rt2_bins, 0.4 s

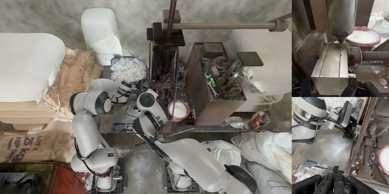R 321 3 375, 40 7 -91, 16 -99 0, 1. L 555 -72 146, -3 -86 -51, -100 4 -1, 67. Camera -171 -8 1266, 54 -1 -84, -1 -100 0

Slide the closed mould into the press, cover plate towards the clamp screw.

0 128 83 131 128 124 119 254 128 131 128 126 130 131 43
